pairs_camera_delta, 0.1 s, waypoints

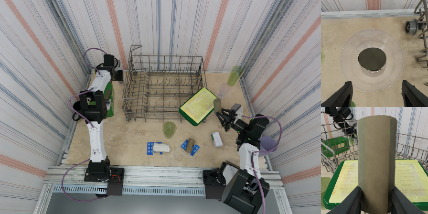R 289 24 836, -70 -57 44, 72 -58 39, 29. L -283 -202 1126, 4 -7 100, 100 2 -4, 54. Camera 952, 0 -54 -84

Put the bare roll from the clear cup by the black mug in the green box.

R: position x=-40 y=+8 z=-20 rotation rx=+2.0 ry=-7.1 rz=-6.6 grip=-7 | L: position x=-3 y=-11 z=-5 rotation rx=+2.0 ry=-1.6 rz=-1.4 grip=+1
